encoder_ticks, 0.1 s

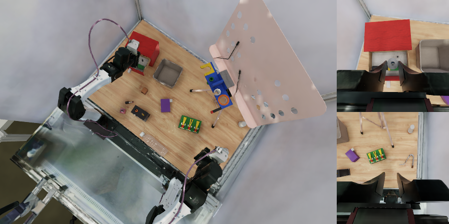R joints -4 53 76 -65 -4 -3, 222 -313 286, 74 0 -67, 1 -100 0, 36. L joints -1 88 65 -9 -11 -3, 445 332 172, 82 18 -54, 17 -98 -6, 34. Camera 170 -107 1087, 13 8 -99, 60 -80 1
2003,2653,2917,1306,2007,2014,36,2040,3054,2783,1943,1927,2017,34

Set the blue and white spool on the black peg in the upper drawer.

2003,2653,2917,1306,2007,2014,36,2025,3069,2761,2072,1911,1982,0
